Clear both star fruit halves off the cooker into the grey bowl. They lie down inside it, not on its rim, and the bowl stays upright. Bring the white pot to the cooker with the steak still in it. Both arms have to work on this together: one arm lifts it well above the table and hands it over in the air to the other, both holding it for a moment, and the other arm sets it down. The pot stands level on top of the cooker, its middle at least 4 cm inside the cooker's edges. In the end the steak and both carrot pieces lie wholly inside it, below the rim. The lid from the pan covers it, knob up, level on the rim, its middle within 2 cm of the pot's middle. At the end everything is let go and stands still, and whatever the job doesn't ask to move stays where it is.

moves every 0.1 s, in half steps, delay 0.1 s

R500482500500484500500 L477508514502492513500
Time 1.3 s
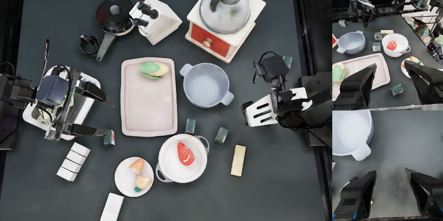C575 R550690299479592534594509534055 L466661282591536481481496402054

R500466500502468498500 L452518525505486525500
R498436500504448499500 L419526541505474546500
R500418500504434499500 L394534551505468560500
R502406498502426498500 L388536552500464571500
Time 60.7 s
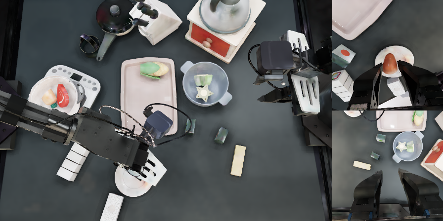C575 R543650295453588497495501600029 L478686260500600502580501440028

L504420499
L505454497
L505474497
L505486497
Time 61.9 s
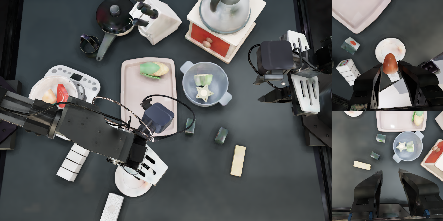C575 R543650295453588497495501600029 L479676260502600501580499440028

hold
L475488515500496500490
L449478531500490500490
L412466554502482502490
L390460572502474502490
L380458583501472504490
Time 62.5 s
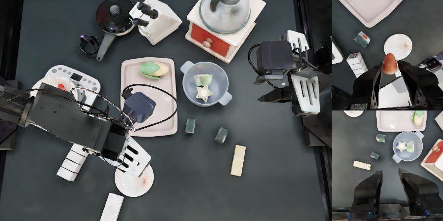C575 R543650295453588497495501600029 L467668267504600501585498448028

L376460584501472504490
L372464583501472506490
L370464583501472506490
L372472583502470509490
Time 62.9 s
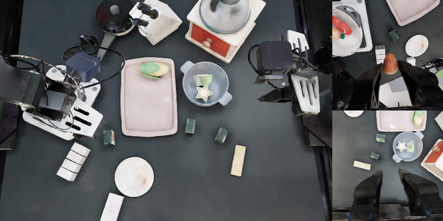C575 R543650295453588497495501600029 L446657281505600501593496463028

L373476579502470509490
L396534561501478515490
L420590544501484518490
L453624521501492518490
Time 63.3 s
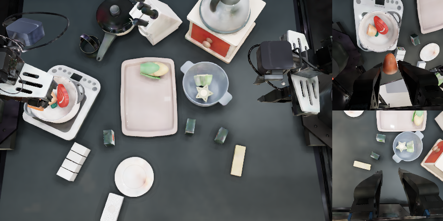C575 R543650295453588497495501600029 L428658293502600502597498477028

L474630509499498514490
L483618503500502512490
L483604503500500510490
L483584503500500510490
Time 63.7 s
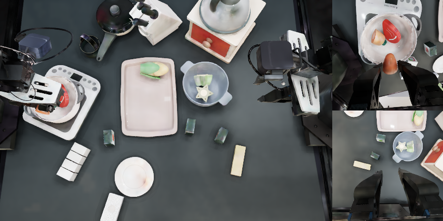C575 R543650295453588497495501600029 L426676293501600502598500478028

L485572503500500510490
L491542502500500508490
L499518504501500504490
L497512504501500506514
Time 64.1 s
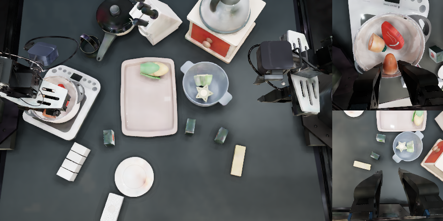C575 R543650295453588497495501600029 L426681293502600502597499478028

L493512503499500506510
L496512501499500506507
L493512503501500506500
L493512503501500506500
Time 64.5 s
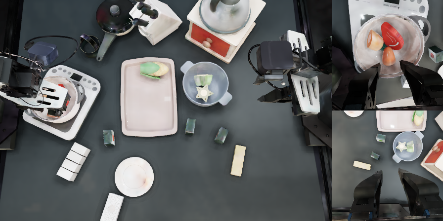C575 R543650295453588497495501600029 L427681293502600502598499478037

L493514503501500506500
L496508501
L498502500500500502500
hold
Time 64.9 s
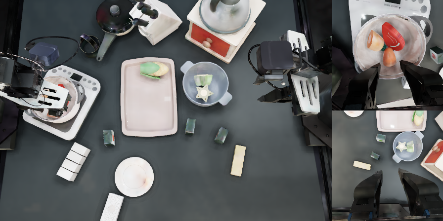C575 R543650295453588497495501600029 L426682294500600502598500478037

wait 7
L500466500
L500432500
L513404529500492498500
L525394558500482500500
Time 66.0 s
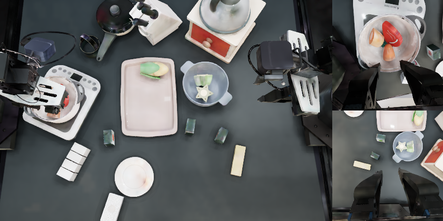C575 R543650295453588497495501600029 L427672295501600502598500478037

L544426600500466500504
L555462627500454500500
L562492640500448500506
L566502643500446500500
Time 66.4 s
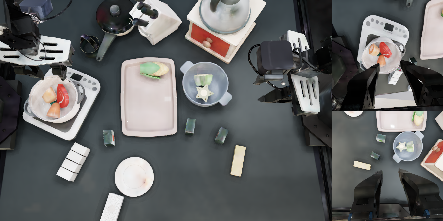C575 R543650295453588497495501600029 L435663316500600502600500504041

L568510642500448498505
L568514642500448498500
L568520642503452496505
L566526641503454496500
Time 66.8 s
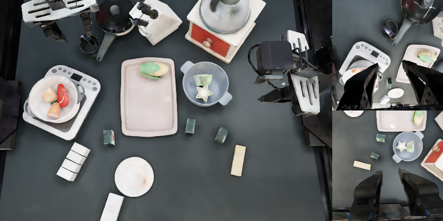C575 R543650295453588497495501600029 L447665342500600502594499535047

L565530637501454496500
L564532633500456498500
L551526604500466498500
L539520575500474500500
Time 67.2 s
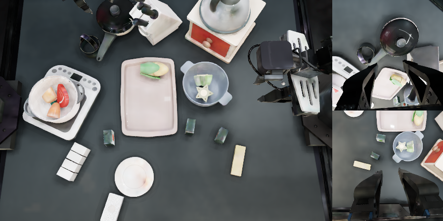C575 R543650295453588497495501600029 L457671365500600502582499558048

L521506537502486498500
L512498512502494498500
L506490503
L504492501
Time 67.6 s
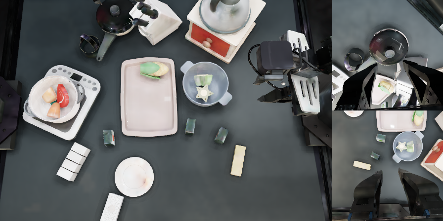C575 R543650295453588497495501600029 L459673370500600502578499562048

L504492501
L504492501
L504492501
L502494498
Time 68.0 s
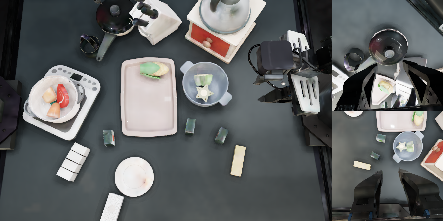C575 R543650295453588497495501600029 L459673370500600502578499563048

L502494498
L502494498
L502494500
L502494500
L502494500
L500496498
L500496500
hold
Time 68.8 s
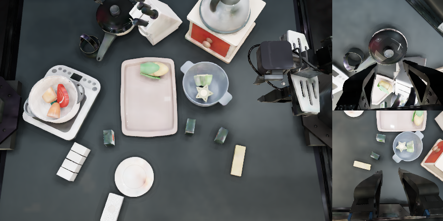C575 R543650295453588497495501600029 L459672370500600503578498563048

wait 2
L500522490497500504500
L500544478493500507500
L500560478493500507500
L498572481493500507500
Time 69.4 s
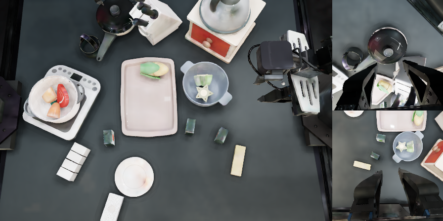C575 R543650295453588497495501600029 L460675369500600502578499563048

L494576487495500507500
L492576490495500505500
L492572490495500505500
L490568490495500505500
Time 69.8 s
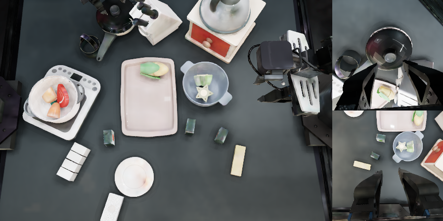C575 R543650295453588497495501600029 L461684368500600502578499562048

L489546492495500505500
L491524492
L491518492495500503460
L491518492495500503460
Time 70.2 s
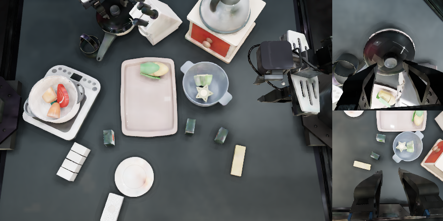C575 R543650295453588497495501600029 L461686368500600502578499562035

L491518492497498504465
L489518492497498506475
L489520492495500505475
L489518492495500505475
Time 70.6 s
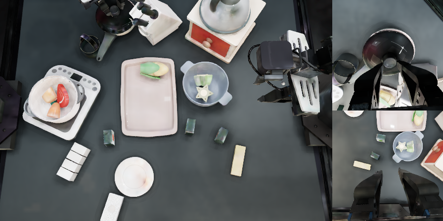C575 R543650295453588497495501600029 L461686368500600502578499563026

L492492500498500502490
L495464507500498500490
L473436511
L461406521
L458408527
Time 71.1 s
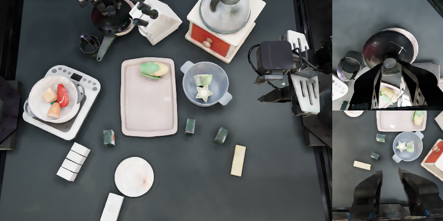C575 R543650295453588497495501600029 L457680367497600500578502563026

L465424524
L482452517
L494468511
L502478509
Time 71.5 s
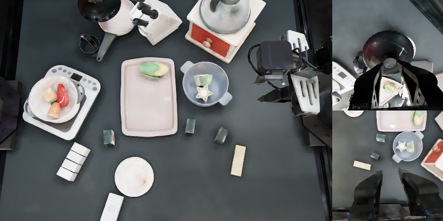C575 R543650295453588497495501600029 L452673369498600500577502564026

L502480509
L502480509
L502480509
L503486507
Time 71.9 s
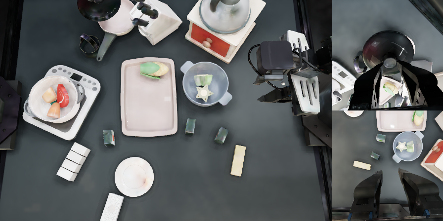C575 R543650295453588497495501600029 L452672370499600501577500563026

L501492506
L499496504
L499498504
hold
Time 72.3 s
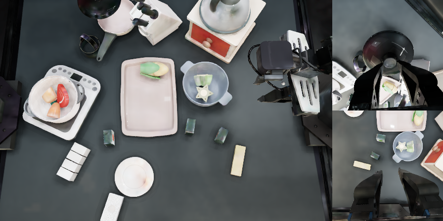C575 R543650295453588497495501600029 L452671370499600502577499563026

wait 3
L489494471498506500490
L478488445498512500490
L464484403500520502490
L458482370498528502490
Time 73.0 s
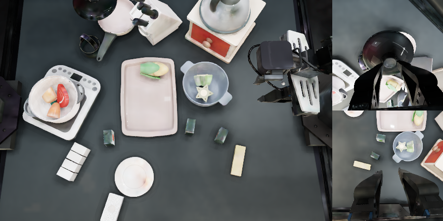C575 R543650295453588497495501600029 L449668364500600502580499559026

L455480355498532502490
L451482354498532502490
L443492352497532506490
L437502349494532509490
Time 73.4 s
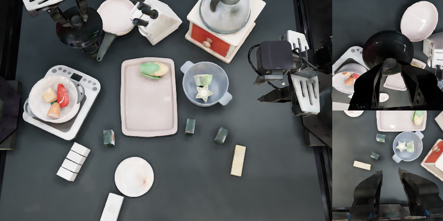C575 R543650295453588497495501600029 L442662339502600503590497543026

L437500351494532509490
L438496356496532509490
L443502365498532508490
L444510369498532508490
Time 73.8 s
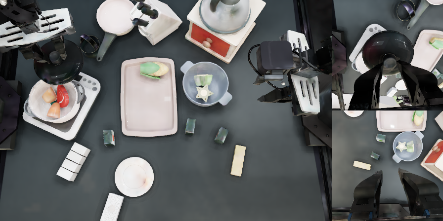C575 R543650295453588497495501600029 L433659313501600502597499524026

L457548408498520510490
L468580445498510512490
L482580478498500512490
L486566489498498510490
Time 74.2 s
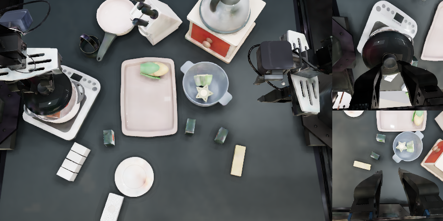C575 R543650295453588497495501600029 L428666302500600502599499515026

L489556494498498510490
L488552498498498510490
L496532499499498506490
L502512498500498502490
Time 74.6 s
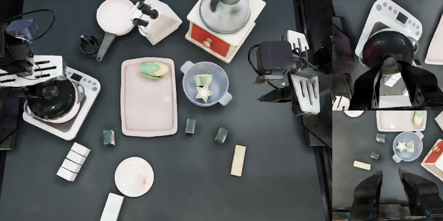C575 R543650295453588497495501600029 L428671302501600502599499515026

L498510498
L498510500499498506490
L496512499499498506518
L496512499499498506518
